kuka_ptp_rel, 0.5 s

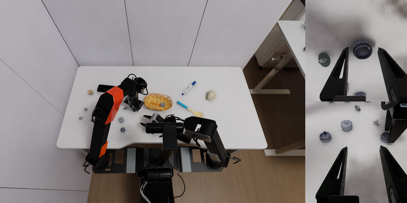R joints 62 122 -25 -84 4 1, 203 84 66, 40 89 -20, 91 -41 0, 44. L joints -32 124 -94 60 -1 -5, 299 142 22, 0 0 -100, -44 -90 0, 40. Camera -167 38 937, 49 -1 -87, 0 -100 1

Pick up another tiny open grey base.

R: GRIP(44.3)
L: PTP_REL {A1 0.00, A2 0.14, A3 0.92, A4 -1.12, A5 -0.03, A6 0.01}
L: GRIP(18.4)
